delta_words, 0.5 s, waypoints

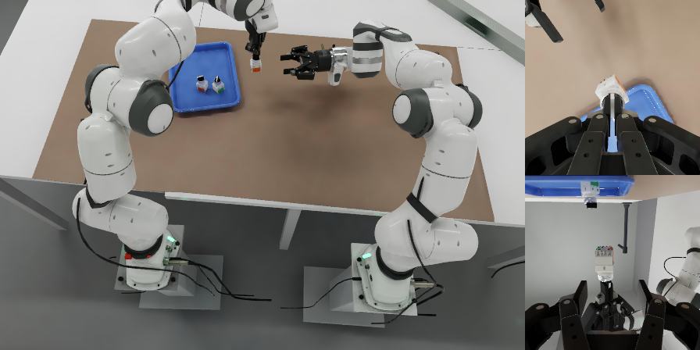R 93 948 882, -99 -2 -16, 16 0 -99, 60. L -4 894 879, -1 100 1, -40 1 -92, 6. Camera 1114, 2 90 43, 100 -2 0

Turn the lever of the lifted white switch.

R right 36 up 10 ccw 1 tipright 1 open 1 L left 70 away 40 tipnear 1 tipright 1 close 6
